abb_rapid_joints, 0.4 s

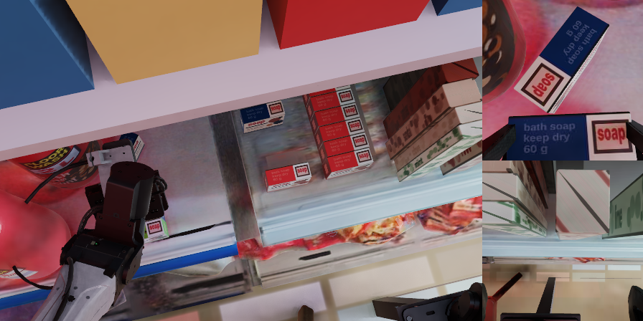R joints -22 64 91 -92 -10 -20, 192 -358 304, 44 0 -90, 0 -100 0, 98. L joints -28 88 42 -9 -18 -23, 342 184 57, 63 1 -78, 1 -100 0, 68. Camera 130 41 885, 24 -6 -97, -23 -97 0
T_ROB_R: MoveAbsJ [-22.3,64.0,91.0,-92.3,-9.7,-20.2], vmax, fine, tool0;
T_ROB_R: g_MoveTo 98.2;
T_ROB_L: MoveAbsJ [-28.4,88.1,42.3,-8.9,-17.7,-23.5], vmax, fine, tool0;
T_ROB_L: g_MoveTo 67.9;

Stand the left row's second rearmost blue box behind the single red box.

T_ROB_L: MoveAbsJ [-28.5,85.7,45.0,-14.2,-18.5,-23.8], vmax, fine, tool0;
T_ROB_L: g_MoveTo 63.3;
